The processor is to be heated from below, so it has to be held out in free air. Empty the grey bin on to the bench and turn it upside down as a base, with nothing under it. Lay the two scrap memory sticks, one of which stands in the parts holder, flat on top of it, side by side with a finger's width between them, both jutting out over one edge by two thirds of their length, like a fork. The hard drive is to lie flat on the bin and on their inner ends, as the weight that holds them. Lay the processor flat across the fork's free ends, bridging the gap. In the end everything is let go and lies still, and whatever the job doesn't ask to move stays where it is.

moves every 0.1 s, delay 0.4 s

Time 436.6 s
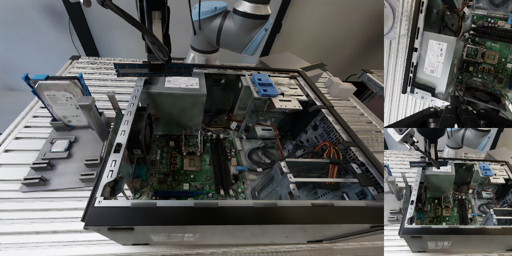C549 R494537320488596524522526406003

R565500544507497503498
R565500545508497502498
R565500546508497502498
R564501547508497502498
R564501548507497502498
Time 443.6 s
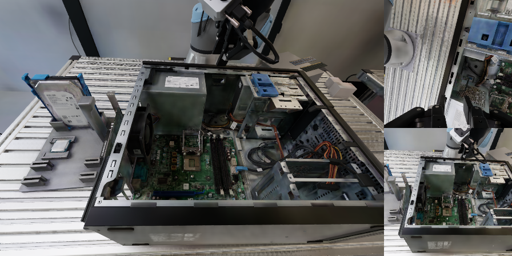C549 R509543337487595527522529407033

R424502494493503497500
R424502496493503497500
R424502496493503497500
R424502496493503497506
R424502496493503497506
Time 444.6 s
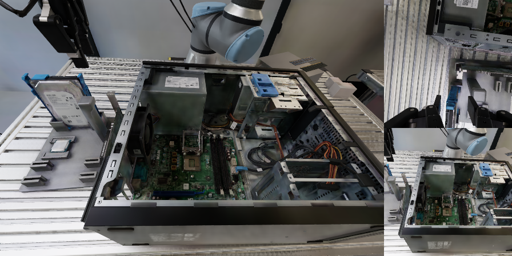C549 R440544331498600505514505401045

R493501500
hold
hold
R500512500
R500522500
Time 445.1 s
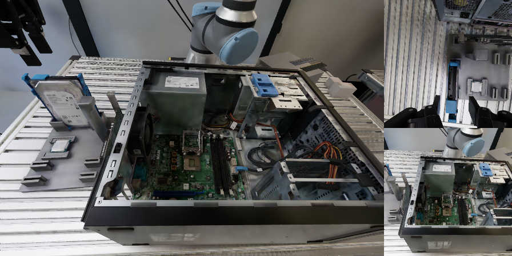C549 R428544330500600502513501401046

R501534500
R501537500
R501534500
R500528500
R500516500
R500508500
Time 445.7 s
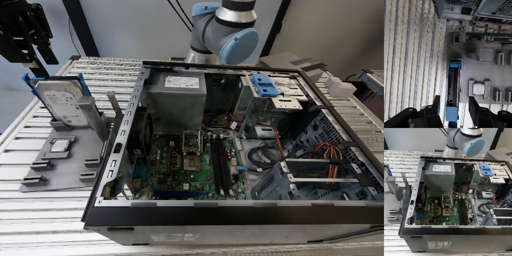C549 R428554330500600501513501401046

R500501499500501500460
R501501499500501500460
R501501500500500500460
R500500500500500500473
R500500500500500500478
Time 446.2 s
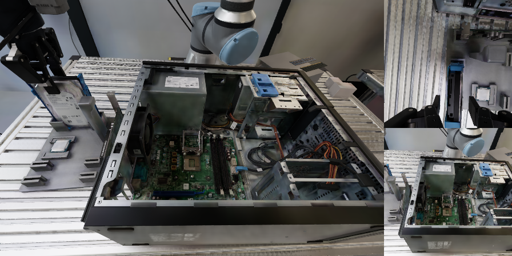C549 R428561330500600502512501401045

R500500500500500500478
R500500501500500500478
R500490501
R500479501
R500464500500498500490
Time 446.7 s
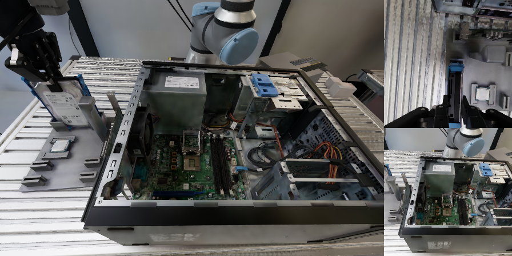C549 R428561330500600501512501401022

R499457499500497501490
R499442499499493501490
R499432499499489501490
R504423500499484500490
R509423500500482500490
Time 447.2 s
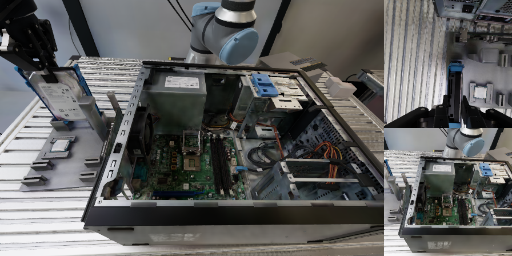C549 R429551330501600502514502401022

R530435501500476500490
R548447501500470500490
R567471503500466500490
R572484503499466500490
R577497503499467500490
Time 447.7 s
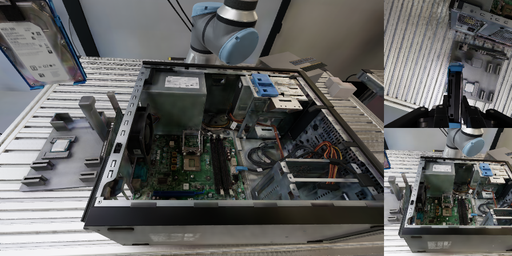C549 R432519330500600501538501408022

R577497503499467500490
R577499503500467500490
R577498503500467500490
R577499505500467500490
R577499507501466500490
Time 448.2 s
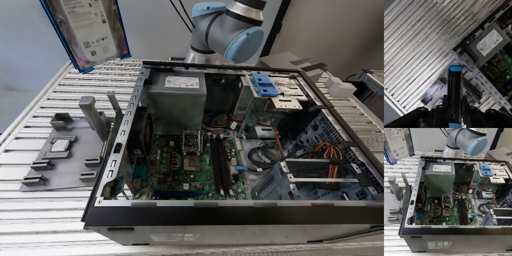C549 R465512332501600501580500441022

R576499510502466499490
R576499512503466498490
R576499516505467497490
R575499519506467498490
R573498522508467498490
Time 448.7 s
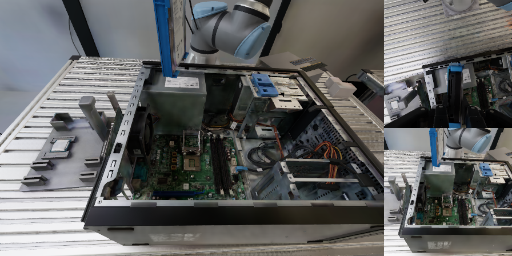C549 R504512335501600503600499496022

R572498524509467497490
R570499527511467497490
R569499529511468497490
R567499532512468497490
R566498533513469497490
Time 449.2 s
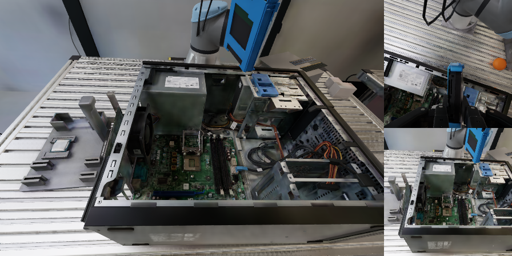C549 R539512345501599516588492547022

R566499534514469497490
R566499535514469497490
R565501535515469496490
R563503534516470497490
R557511530520473497490
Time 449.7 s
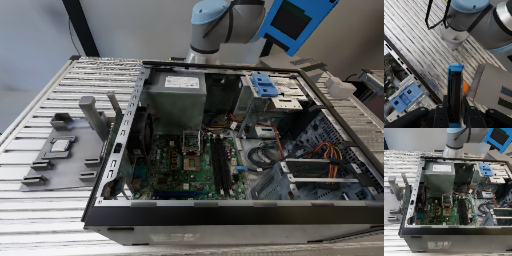C549 R566512359493594533558477578022

R552518528523476497490
R543528524527480497490
R538533521529483498490
R529539517532487499490
R525542514532489499490
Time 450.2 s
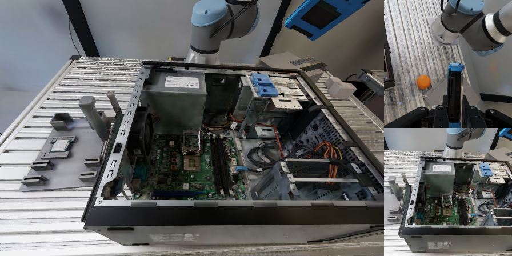C549 R594515374478582553517450585022

R520544512533491500490
R520545511533491501490
R518547511534491501490
R518548510533491501490
R515554508529493501490
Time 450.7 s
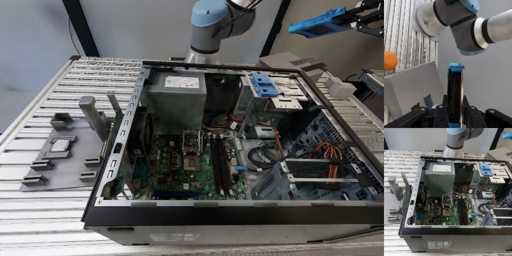C549 R608533382465549580500415552022

R513559506524495502490
R507550504514498502490
R503538502507499502490
R500518500
R500508500
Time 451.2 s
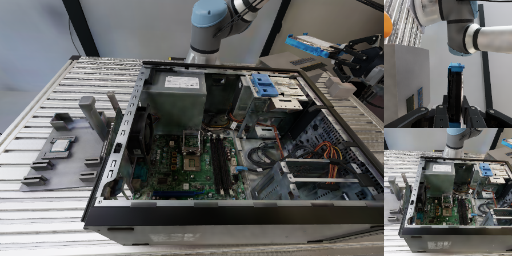C549 R615557386454506589499400506022

hold
hold
R500506500
R500514500
R500516500
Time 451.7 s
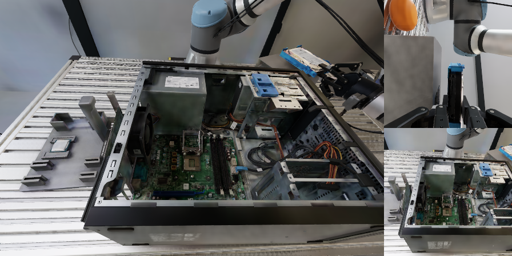C549 R616567386453499588501400500022

R499513500
R499506500
R499504500
R500501500500500500514
R500501500500500500514
R500500500500500500514
R500500500500500500507
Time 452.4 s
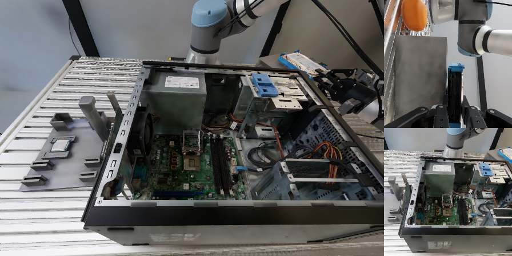C549 R616572386453499588500400500022

hold
hold
R505500490
R510500480
R519495479492500496500
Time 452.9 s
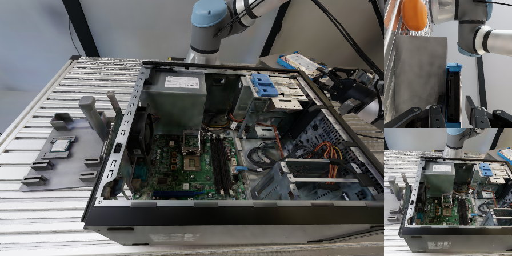C549 R616572386453499588500400500036

R525490485485500492500
R527483503476500488500
R526479516472500485500
R521480527469500484500
R519484526469500484500
R515490527470500484500
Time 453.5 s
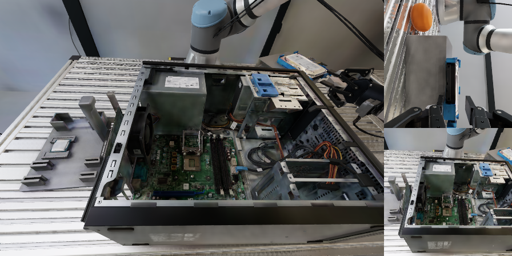C549 R625568381454522586490403520036

R514492527470500484500
R512496527469500484500
R511498527469500484500
R509500527469500484500
R508500528470500484500
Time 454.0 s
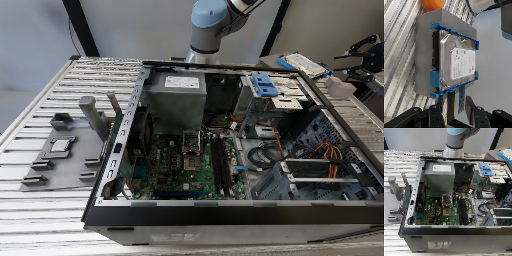C549 R632563392465566566469425558036

R508501527470501484500
R508501527470500484500
R507500521476500487500
R505499516482500490500
R503499508491500495500
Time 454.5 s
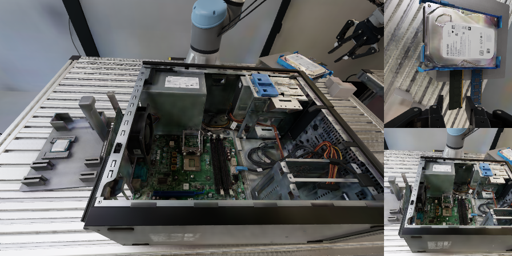C549 R637564406489597521455476586036

R501499504496500498500
hold
hold
hold
R500508500
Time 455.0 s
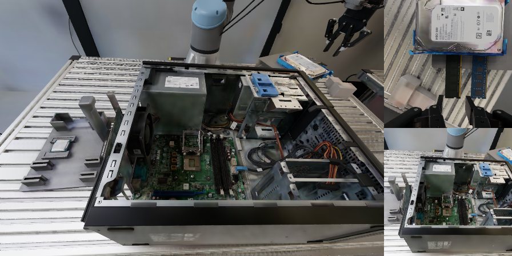C549 R638564411500600500453500588036

R500517499
R499527499
R499529499
R499525500
R499518500
R500509500
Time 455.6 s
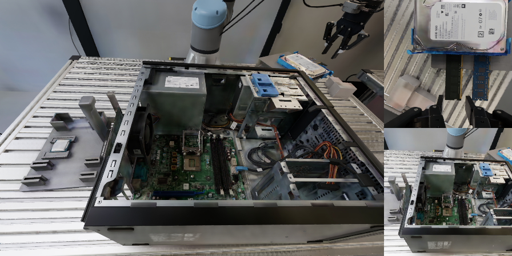C549 R638570411500600500453500588036

R500504500
R500501500500500500464
R500500500500500500464
R500500500500500500466
R500500500500500500471
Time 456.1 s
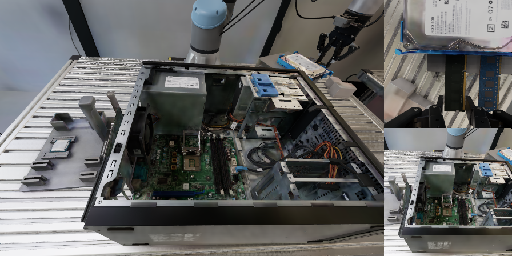C549 R638576411500600500453500588036

R500500500500500500471
R500500500500500500471
R504500503
R509500505
R513499508
R513499508
R513500508
R513500507
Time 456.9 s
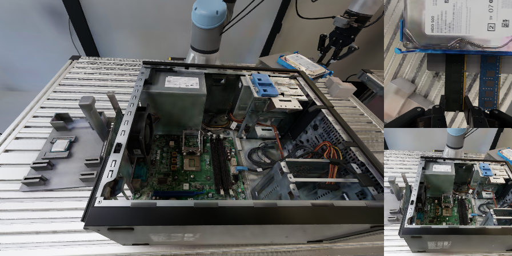C549 R640576412500600500453500588030

R508500505
R503500502
R500500501500500500514
R500500500500500500508
R500500500500500500508
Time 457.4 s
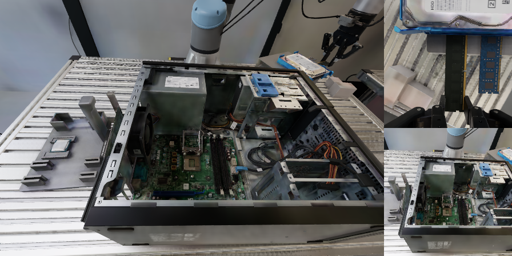C549 R645576415500600500453500588030

R500501500
hold
hold
hold
hold
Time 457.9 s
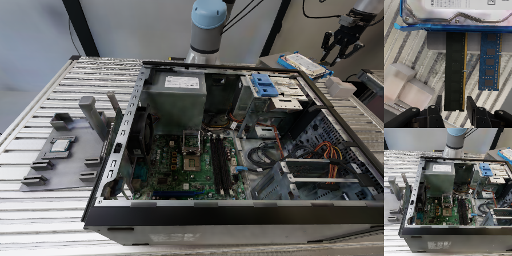C549 R645576415500600500453500588038

R498491501
R496481502
R479482512
R463490520
R463503520
R476509513
R491513506
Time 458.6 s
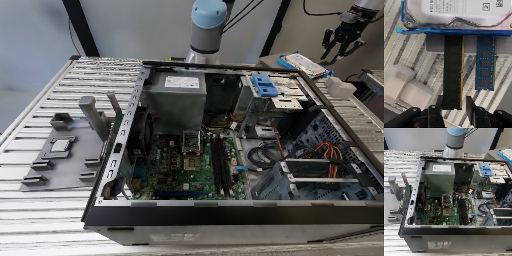C549 R643572416499600500453500588038

R496511503
R501506500
R500503500
R500500500500500500462
R500500500500500500462
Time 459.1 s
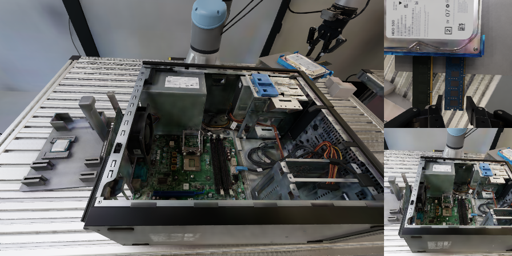C549 R632576422500600500453500588038

R500500500500500500464
R500500500500500500471
R500500500500500500471
R500500500500500500471
R505500503
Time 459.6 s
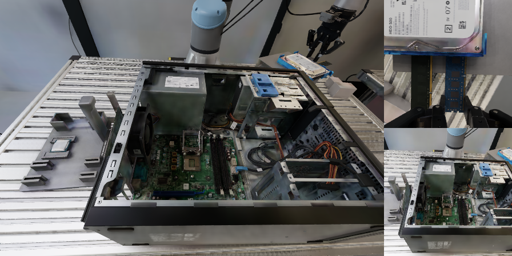C549 R632576422500600500453500588029

R510500505
R514499507
R514499507
R514499507
R514500507
R509500504
R504500502
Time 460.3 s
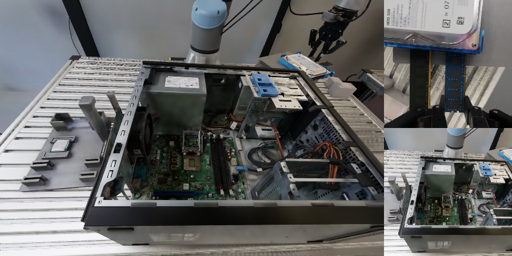C549 R636576424500600500453500588030

R500500500500500500514
R500500500500500500509
R500500500500500500509
hold
hold
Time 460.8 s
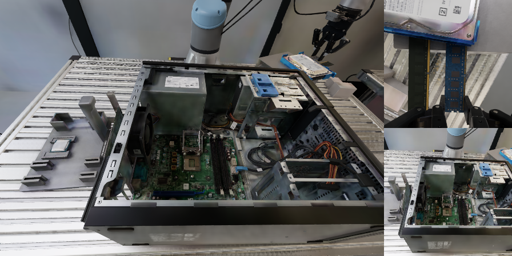C549 R640576426500600500453500588030

hold
hold
R501491499
R502482497
R512482481
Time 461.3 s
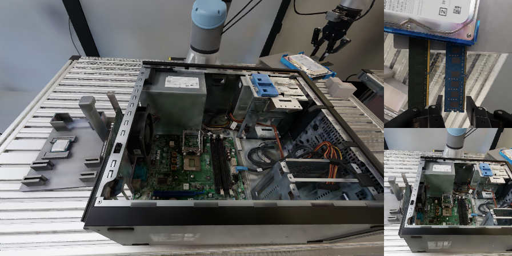C549 R640576426500600500453500588038

R521491466
R521504467
R514511479
R506514492
R503513496
R500508499
